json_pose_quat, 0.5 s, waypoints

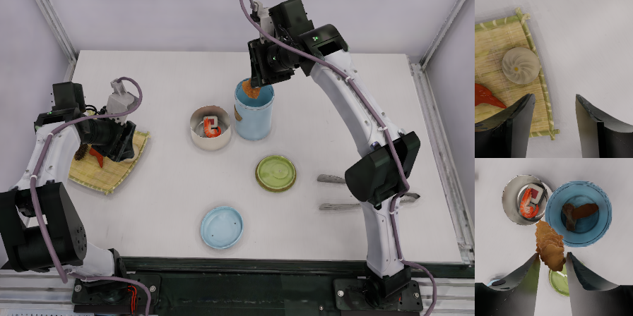R 436 -21 254, 49 46 -74, 50 -85 -19, 25. L 324 307 130, 48 -42 -77, -59 -80 7, 41. Camera -175 13 945, 50 2 -87, 2 -100 0
{"right": {"position": [0.436, -0.021, 0.254], "rotation": [0.179, -0.909, -0.213, -0.310], "gripper": 0.025}, "left": {"position": [0.324, 0.307, 0.130], "rotation": [0.137, 0.897, -0.283, 0.311], "gripper": 0.041}}

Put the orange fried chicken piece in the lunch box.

{"right": {"position": [0.471, -0.017, 0.244], "rotation": [0.112, -0.889, -0.243, -0.371], "gripper": 0.018}, "left": {"position": [0.339, 0.378, 0.121], "rotation": [0.089, 0.934, -0.228, 0.259]}}
